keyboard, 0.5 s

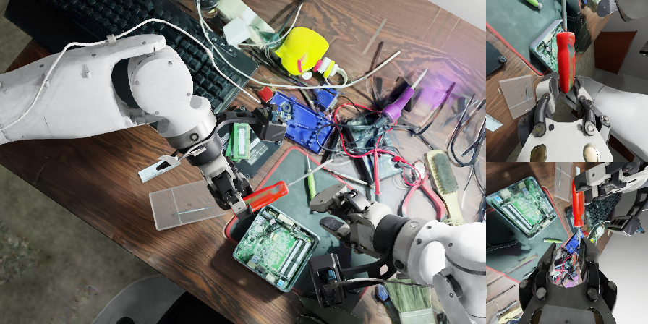R 121 743 109, -63 67 39, -27 -66 70, 42. L -3 766 117, 44 68 -59, 28 -73 -63, 25. Camera 894, 0 97 24, 100 0 0

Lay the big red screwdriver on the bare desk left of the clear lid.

R> d20 f11 s2 k6 e11 x5 L> a55 f7 w21 i6 e3 j2 x25
